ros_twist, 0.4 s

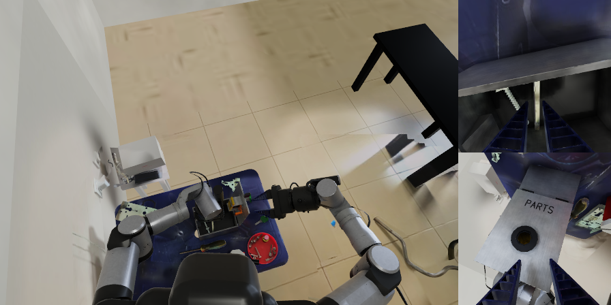R 391 -148 220, 6 82 -57, -91 -20 -38, 40. L 379 26 32, 4 -3 -100, 11 -99 4, 21. Camera 73 -40 1272, 46 0 -89, 1 -100 1

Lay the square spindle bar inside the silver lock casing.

right_twist: {linear: {x: 0.030, y: 0.015, z: -0.013}, angular: {x: 0.04, y: 0.02, z: 0.00}}
right_gripper: {position: 0.040}
left_twist: {linear: {x: 0.000, y: 0.000, z: 0.000}, angular: {x: 0.00, y: 0.00, z: 0.00}}
left_gripper: {position: 0.022}
